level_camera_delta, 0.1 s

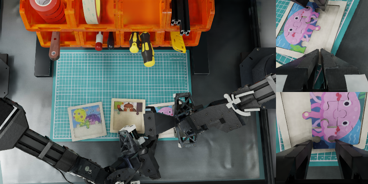R 154 769 61, 0 100 10, -9 -10 99, 28. L 74 771 6, 68 52 52, 44 27 -86, 0. Camera 790, 3 98 19, 100 -3 0

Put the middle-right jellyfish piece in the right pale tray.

R500495500500500500496 L498506500499500502500
